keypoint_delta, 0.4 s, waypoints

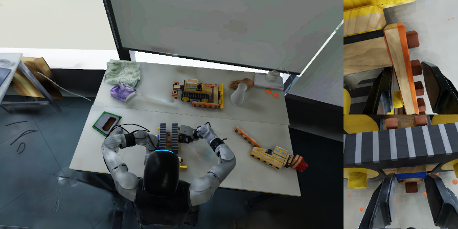R 50 1066 476, -71 69 10, 12 -2 99, 31. L -89 1084 385, 3 100 -3, -98 4 20, 29. Camera 1107, 0 86 51, 100 0 0

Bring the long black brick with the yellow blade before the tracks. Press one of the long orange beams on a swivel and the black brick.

R506506498510505528503507467 L494502506523498497466501510
